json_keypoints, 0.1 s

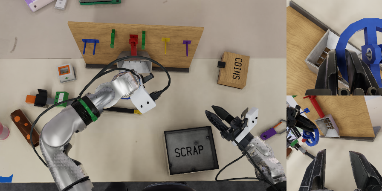R 279 -159 135, 72 69 -8, 57 -66 -49, 31. L 374 46 125, 40 -20 -89, -42 83 -37, 12. Camera 72 33 959, 29 0 -96, 0 -100 0
{"right": {"points": [192.5, -242.1, 145.2, 264.4, -142.7, 147.5, 293.4, -176.1, 122.5]}, "left": {"points": [326.1, 69.6, 232.0, 367.8, 58.9, 118.9, 381.0, 32.4, 130.7]}}

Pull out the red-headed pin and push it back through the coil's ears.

{"right": {"points": [192.7, -242.0, 145.2, 264.1, -142.2, 147.8, 293.9, -176.4, 122.1]}, "left": {"points": [306.0, 79.3, 236.7, 384.2, 79.3, 145.2, 386.2, 59.8, 149.1]}}
